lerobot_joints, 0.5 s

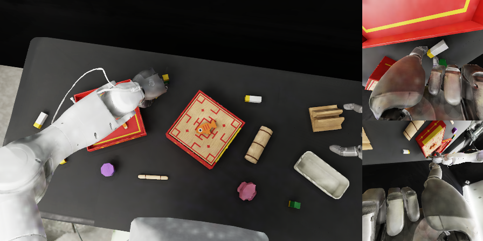R joints 124 -76 -57 92 -59 -13 22, 455 -332 238, 14 63 -76, -97 23 1, 96, tips -63 -41 197, -66 -156 195, -26 -77 96, -8 -80 90, 10 -87 79. L joints 73 -38 -8 64 -127 0 6, 520 183 17, 11 9 -99, 89 -45 6, 29, tips -47 77 194, -46 113 194, -25 79 99, -6 81 93, 14 87 84. Camera 257 46 1030, 19 3 -98, 18 -98 0
{"right_j1.pos": 123.7, "right_j2.pos": -76.1, "right_j3.pos": -56.8, "right_j4.pos": 92.1, "right_j5.pos": -58.5, "right_j6.pos": -13.2, "right_j7.pos": 21.9, "right_grip.pos": 100, "right_thumb_x.pos": -63.3, "right_thumb_y.pos": -40.6, "right_thumb_z.pos": 196.9, "right_index_x.pos": -65.7, "right_index_y.pos": -155.7, "right_index_z.pos": 194.8, "right_middle_x.pos": -26.5, "right_middle_y.pos": -77.1, "right_middle_z.pos": 95.6, "right_ring_x.pos": -8.3, "right_ring_y.pos": -80.2, "right_ring_z.pos": 90.2, "right_little_x.pos": 9.8, "right_little_y.pos": -86.6, "right_little_z.pos": 79.1, "left_j1.pos": 73.3, "left_j2.pos": -38.2, "left_j3.pos": -7.9, "left_j4.pos": 63.6, "left_j5.pos": -127.1, "left_j6.pos": -0.1, "left_j7.pos": 6.3, "left_grip.pos": 29, "left_thumb_x.pos": -46.9, "left_thumb_y.pos": 76.8, "left_thumb_z.pos": 193.5, "left_index_x.pos": -45.5, "left_index_y.pos": 113.0, "left_index_z.pos": 193.9, "left_middle_x.pos": -24.7, "left_middle_y.pos": 79.2, "left_middle_z.pos": 98.6, "left_ring_x.pos": -5.5, "left_ring_y.pos": 81.1, "left_ring_z.pos": 93.1, "left_little_x.pos": 13.8, "left_little_y.pos": 86.8, "left_little_z.pos": 83.6}

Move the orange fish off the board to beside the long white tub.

{"right_j1.pos": 123.7, "right_j2.pos": -76.1, "right_j3.pos": -56.8, "right_j4.pos": 92.1, "right_j5.pos": -58.5, "right_j6.pos": -13.2, "right_j7.pos": 21.9, "right_grip.pos": 100, "right_thumb_x.pos": -63.3, "right_thumb_y.pos": -40.6, "right_thumb_z.pos": 196.9, "right_index_x.pos": -65.7, "right_index_y.pos": -155.7, "right_index_z.pos": 194.8, "right_middle_x.pos": -26.5, "right_middle_y.pos": -77.1, "right_middle_z.pos": 95.6, "right_ring_x.pos": -8.3, "right_ring_y.pos": -80.2, "right_ring_z.pos": 90.3, "right_little_x.pos": 9.8, "right_little_y.pos": -86.6, "right_little_z.pos": 79.1, "left_j1.pos": 74.9, "left_j2.pos": -40.3, "left_j3.pos": -7.5, "left_j4.pos": 67.4, "left_j5.pos": -126.7, "left_j6.pos": 2.1, "left_j7.pos": 5.9, "left_grip.pos": 32, "left_thumb_x.pos": -46.9, "left_thumb_y.pos": 76.9, "left_thumb_z.pos": 193.5, "left_index_x.pos": -45.2, "left_index_y.pos": 112.2, "left_index_z.pos": 193.6, "left_middle_x.pos": -24.7, "left_middle_y.pos": 79.2, "left_middle_z.pos": 98.6, "left_ring_x.pos": -5.5, "left_ring_y.pos": 81.1, "left_ring_z.pos": 93.1, "left_little_x.pos": 13.8, "left_little_y.pos": 86.8, "left_little_z.pos": 83.6}
